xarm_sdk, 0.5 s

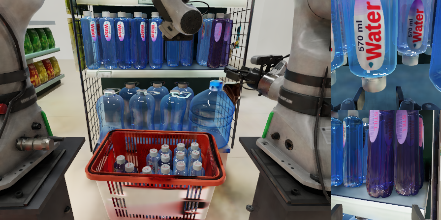R 442 -311 559, 91 39 11, 39 -92 0, 89. L 584 -58 783, 99 11 13, -11 99 0, 45. Camera -424 -1 735, 92 -3 -39, -3 -100 1
right.set_servo_cartesian([441.7, -311.1, 558.5, -1.8, -83.9, -155.0])
right.set_gripper_position(850)
left.set_servo_cartesian([583.7, -57.9, 783.2, -0.9, 82.4, 5.5])
left.set_gripper_position(432)

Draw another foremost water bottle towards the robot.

right.set_servo_cartesian([441.7, -311.3, 558.6, -1.2, -84.1, -155.5])
left.set_servo_cartesian([594.2, -64.5, 764.4, 0.1, 83.2, 6.4])
left.set_gripper_position(390)
